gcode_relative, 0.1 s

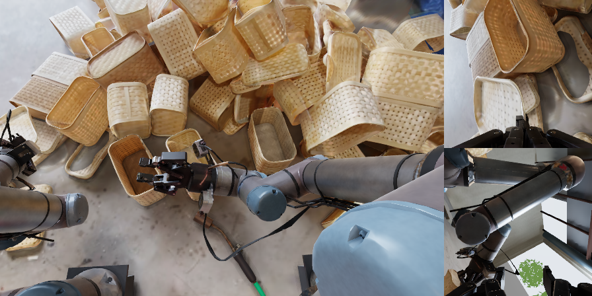R 283 167 413, 9 95 31, 38 -32 87, 50. L 417 592 256, 60 36 -72, -55 -47 -69, 1. Camera 84 1 956, 42 -4 -91, -5 -100 2

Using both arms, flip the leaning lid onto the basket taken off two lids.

T1 G91 G1 X2.0 Y-0.8 Z-0.8 A0.6 B0.6 C-1.2 S49.5
T2 G91 G1 X-0.3 Y-4.3 Z15.2 A-0.7 B1.3 C-3.2 S0.1
